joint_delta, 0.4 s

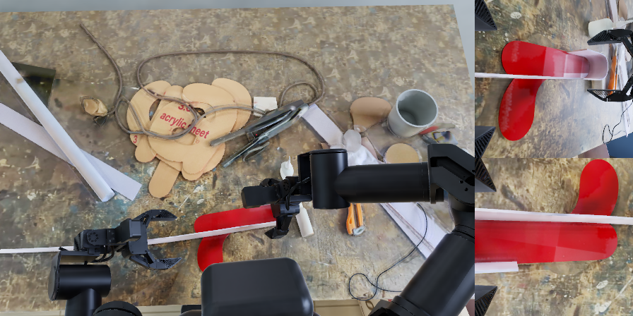R joints 77 -138 -61 -125 -60 44 21, 318 -50 26, -6 34 -94, 99 16 -1, 103. L joints 28 24 18 -129 -6 13 -86, 256 169 36, 12 -81 -58, -99 -14 0, 103. Camera 66 7 1168, 35 1 -94, -1 -100 -1

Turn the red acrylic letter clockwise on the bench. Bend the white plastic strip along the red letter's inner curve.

R499500500501504500500500
